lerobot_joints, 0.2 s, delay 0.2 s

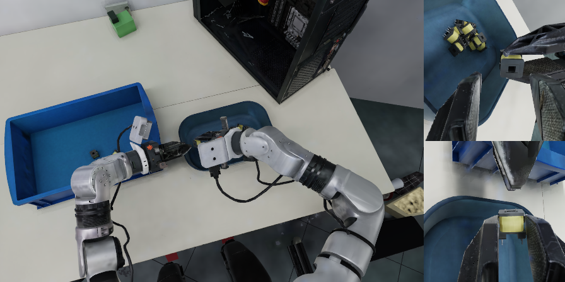R joints -68 -61 60 -1 28 10 35, 360 -44 130, 41 68 -60, 83 -1 55, 14. L joints -62 26 -7 31 -48 73 -43, 360 -6 133, 19 -93 -32, -54 -37 76, 32. Camera 118 -9 761, 35 -9 -93, -25 -97 0
{"right_j1.pos": -68.0, "right_j2.pos": -60.9, "right_j3.pos": 60.3, "right_j4.pos": -0.9, "right_j5.pos": 27.8, "right_j6.pos": 9.8, "right_j7.pos": 35.3, "right_grip.pos": 17, "left_j1.pos": -62.2, "left_j2.pos": 25.8, "left_j3.pos": -7.4, "left_j4.pos": 31.1, "left_j5.pos": -47.8, "left_j6.pos": 73.2, "left_j7.pos": -43.0, "left_grip.pos": 40}

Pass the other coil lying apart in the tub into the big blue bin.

{"right_j1.pos": -67.5, "right_j2.pos": -60.8, "right_j3.pos": 59.7, "right_j4.pos": -0.8, "right_j5.pos": 27.8, "right_j6.pos": 9.7, "right_j7.pos": 34.7, "right_grip.pos": 0, "left_j1.pos": -61.6, "left_j2.pos": 25.6, "left_j3.pos": -7.0, "left_j4.pos": 30.5, "left_j5.pos": -49.0, "left_j6.pos": 73.3, "left_j7.pos": -42.7, "left_grip.pos": 40}
